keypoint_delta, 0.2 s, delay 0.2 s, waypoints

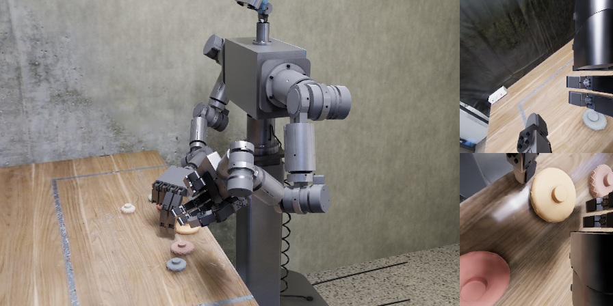R -152 846 1668, 4 100 -2, 92 -3 39, 109, tips -104 -22 158, -172 -138 147, -149 -159 149, -51 -80 42, -35 -101 41. L -116 673 1336, -77 36 -53, -55 4 83, 66, tips -107 46 148, -132 115 147, -110 135 150, -47 84 40, -29 104 39. Base. Head 0 60. Camera 878, 0 34 94, 100 0 0

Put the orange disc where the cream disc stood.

R502503498508500502489502497t500498499i507506502m507507502r500500499l500500500 L500500500503500496499500503t500500500i500500500m500500500r500500499l500500500 B500500500 E500497
